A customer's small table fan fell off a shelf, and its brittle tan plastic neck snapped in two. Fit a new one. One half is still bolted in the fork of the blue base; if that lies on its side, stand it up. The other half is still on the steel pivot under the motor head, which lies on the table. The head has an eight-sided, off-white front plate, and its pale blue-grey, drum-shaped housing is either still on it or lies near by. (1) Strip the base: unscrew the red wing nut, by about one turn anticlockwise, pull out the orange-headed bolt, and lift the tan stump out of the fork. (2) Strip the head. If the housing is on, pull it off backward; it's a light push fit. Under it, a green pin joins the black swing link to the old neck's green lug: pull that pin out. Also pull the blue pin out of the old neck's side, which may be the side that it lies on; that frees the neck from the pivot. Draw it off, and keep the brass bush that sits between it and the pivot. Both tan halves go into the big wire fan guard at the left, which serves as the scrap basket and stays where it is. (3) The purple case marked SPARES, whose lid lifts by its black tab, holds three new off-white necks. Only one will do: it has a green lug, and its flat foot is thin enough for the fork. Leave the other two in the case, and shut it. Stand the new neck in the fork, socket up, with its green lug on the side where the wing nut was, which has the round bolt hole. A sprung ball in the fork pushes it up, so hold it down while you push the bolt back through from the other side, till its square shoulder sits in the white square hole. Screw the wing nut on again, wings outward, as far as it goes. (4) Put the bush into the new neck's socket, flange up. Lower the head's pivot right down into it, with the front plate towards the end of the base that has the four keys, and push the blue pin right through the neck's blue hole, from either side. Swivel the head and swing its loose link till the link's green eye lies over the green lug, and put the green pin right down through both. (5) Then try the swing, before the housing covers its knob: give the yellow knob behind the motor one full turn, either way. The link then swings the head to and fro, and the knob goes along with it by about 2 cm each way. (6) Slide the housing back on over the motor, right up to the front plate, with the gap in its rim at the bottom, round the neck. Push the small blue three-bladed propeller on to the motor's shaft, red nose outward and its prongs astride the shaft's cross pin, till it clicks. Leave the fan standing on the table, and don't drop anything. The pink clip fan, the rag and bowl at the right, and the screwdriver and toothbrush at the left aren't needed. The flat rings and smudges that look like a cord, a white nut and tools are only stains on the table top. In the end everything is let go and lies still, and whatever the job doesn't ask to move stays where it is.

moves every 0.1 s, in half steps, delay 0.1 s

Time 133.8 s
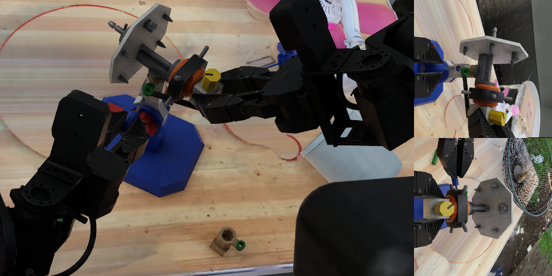C557 R536656363443572540557500582030e645631325 L513668357531551581593500464014e422601267

R502506498
R502506498
R502506498
R502506498
R502506498
R502506498
R500506498
R500506498
R500504498
R500504498
R500506498 L502500502
R500506498 L503500507502502500490
R500504498 L504500509
R500504498 L502502509
